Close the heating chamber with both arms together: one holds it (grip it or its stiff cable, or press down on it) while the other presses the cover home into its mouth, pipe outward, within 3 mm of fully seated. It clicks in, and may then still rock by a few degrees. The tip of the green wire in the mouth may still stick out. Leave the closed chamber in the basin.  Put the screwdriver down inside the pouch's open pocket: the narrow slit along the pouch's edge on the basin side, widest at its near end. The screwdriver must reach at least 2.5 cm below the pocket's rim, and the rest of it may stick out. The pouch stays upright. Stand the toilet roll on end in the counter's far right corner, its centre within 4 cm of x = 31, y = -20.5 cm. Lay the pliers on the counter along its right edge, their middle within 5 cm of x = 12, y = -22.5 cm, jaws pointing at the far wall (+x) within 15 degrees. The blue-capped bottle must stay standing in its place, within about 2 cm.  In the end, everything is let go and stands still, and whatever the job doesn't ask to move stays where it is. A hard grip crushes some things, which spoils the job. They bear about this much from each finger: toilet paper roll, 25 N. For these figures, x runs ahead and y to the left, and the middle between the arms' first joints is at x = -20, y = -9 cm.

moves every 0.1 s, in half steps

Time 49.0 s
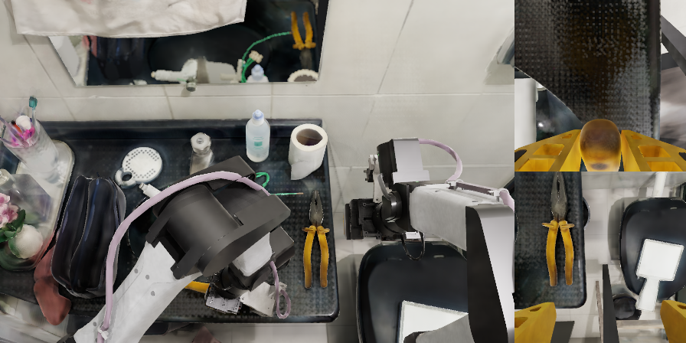C564 R552711327499597526600501501071 L481752308474596507474500404024

L505490504
hold
hold
hold
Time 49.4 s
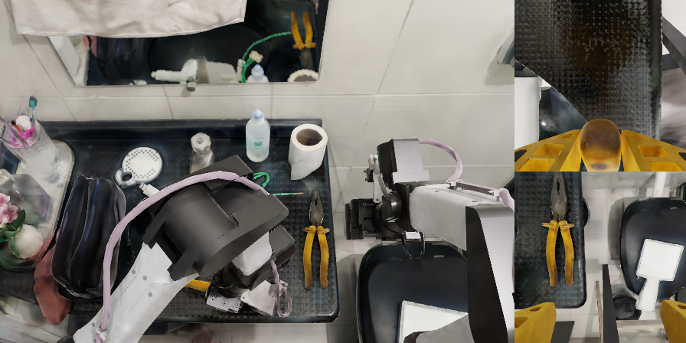C564 R552711327499597526600501501071 L482751308475596507474500404024

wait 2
L494478526503484493490
L487456549507470488490
L482438571511458483490
L481434579514452482490
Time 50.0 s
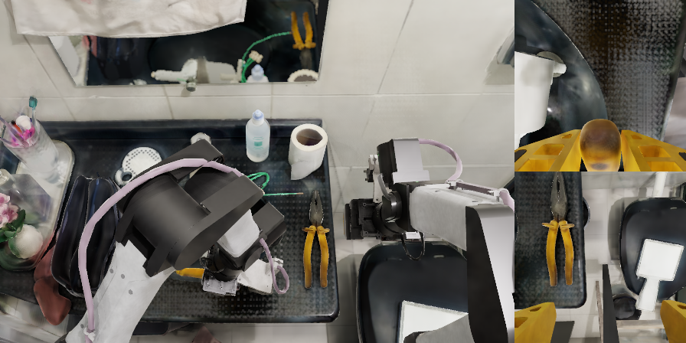C564 R552711327499597526600501501071 L480743315479598508488505401024

L478438575514450482490
L480440572512450481490
L484438578512450481490
L489434586515450478490
